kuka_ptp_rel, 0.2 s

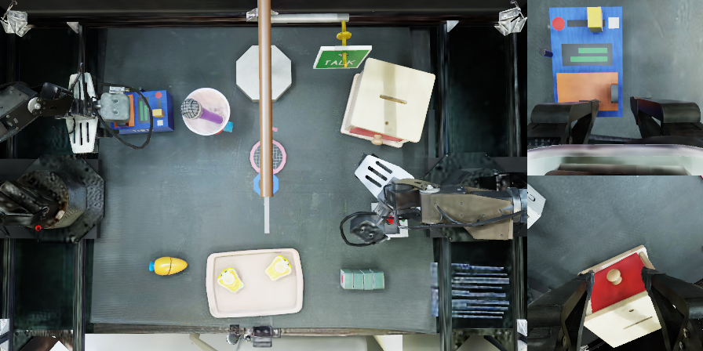R joints 0 -21 44 -16 62 -47, 54 -227 132, 25 9 -96, 54 82 22, 45. L joints 57 -25 54 -14 52 62, 166 322 94, 1 -25 -97, -100 -5 0, 29. Camera 19 -3 861, 4 0 -100, 0 -100 0

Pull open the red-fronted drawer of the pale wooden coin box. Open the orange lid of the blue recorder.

R: PTP_REL {A1 -1.10, A2 2.43, A3 0.72, A4 -2.70, A5 1.18, A6 -5.37}
R: GRIP(44.8)
L: GRIP(28.5)
